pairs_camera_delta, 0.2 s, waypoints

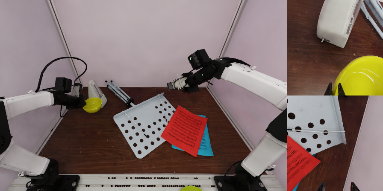R 201 -39 670, -32 29 90, -25 -94 21, 34. L -362 50 750, 13 19 97, 97 -22 -8, 8. Camera 649, 1 -78 -63

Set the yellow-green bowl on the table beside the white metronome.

R: grip=+1 | L: position x=-10 y=+15 z=+14 rotation rx=-0.9 ry=-3.2 rz=-4.0 grip=-8
